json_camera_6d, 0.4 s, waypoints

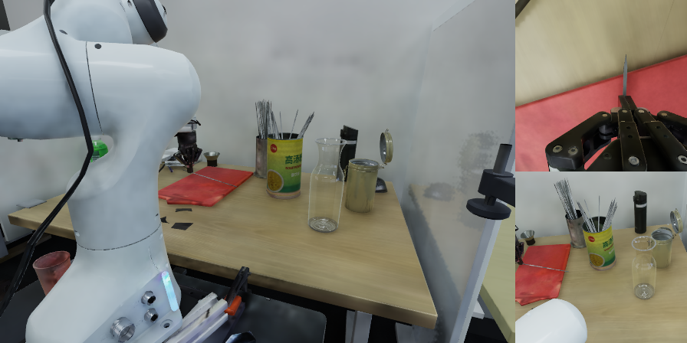R -283 -8 1123, 0 94 33, 63 -26 73, 3. Camera 386, 0 -95 -31
{"arm": {"position": [-0.283, -0.008, 1.123], "rotation": [-0.778, -0.205, 0.594, 0.628, -0.257, 0.734], "gripper": 0.003}}

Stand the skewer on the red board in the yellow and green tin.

{"arm": {"position": [-0.283, -0.027, 1.107], "rotation": [-0.768, -0.194, 0.610, 0.641, -0.239, 0.730], "gripper": 0.000}}
